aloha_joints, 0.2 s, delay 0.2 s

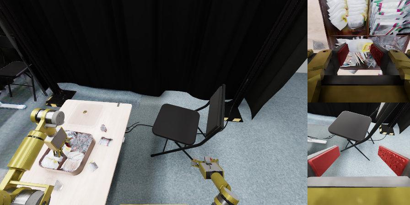R joints -119 96 -121 93 -60 -39 -126, 430 -291 58, 71 -1 -70, 2 -100 4, 83. L joints -105 -88 96 -83 2 98 -85, 449 523 107, 1 10 -99, 99 -16 0, 50. Torso joints 288. Base. Camera 60 -2 940, 69 0 -73, 0 -100 0
[-1.832, -1.527, 1.668, -1.455, 0.035, 1.707, -1.485, 0.60, -2.068, 1.680, -2.119, 1.623, -1.041, -0.675, -2.192, 1.00, 0.288, 0.000, 0.000, 0.000]

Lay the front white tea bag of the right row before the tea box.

[-1.909, -1.661, 1.742, -1.361, 0.069, 1.715, -1.588, 0.56, -2.068, 1.680, -2.119, 1.623, -1.041, -0.675, -2.192, 1.00, 0.288, 0.000, 0.000, 0.000]
